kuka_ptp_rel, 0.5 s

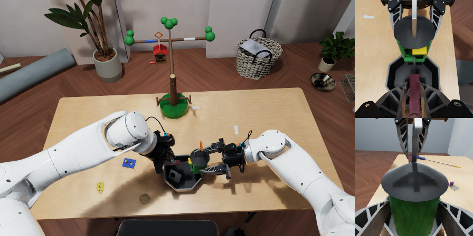R joints -45 -43 23 -70 46 -15 68, 406 -85 124, -8 94 -33, 100 8 -1, 56. L joints 22 -44 -10 -103 -39 48 -42, 396 12 151, 4 -51 -86, -99 -11 2, 14. Camera 5 -15 974, 57 1 -82, 1 -100 -1

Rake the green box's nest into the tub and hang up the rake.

R: GRIP(15.5)
L: PTP_REL {A1 1.03, A2 -0.46, A3 0.82, A4 0.90, A5 0.30, A6 -1.35, A7 1.10}
L: GRIP(0.0)
